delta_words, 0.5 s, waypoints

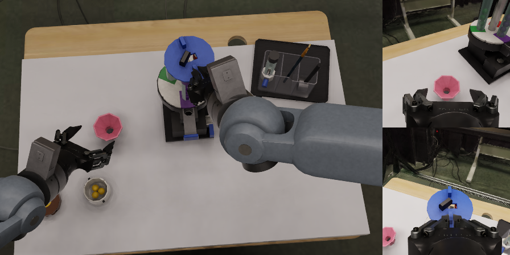R 11 900 423, -27 71 66, 92 -2 39, 8. L -207 1045 335, 30 71 64, 90 0 -43, 82. Camera 1147, 0 95 32, 100 0 0

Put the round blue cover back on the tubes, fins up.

R left 20 up 4 near 3 cw 14 tipleft 1 open 15 L right 0 tipaway 0 open 1
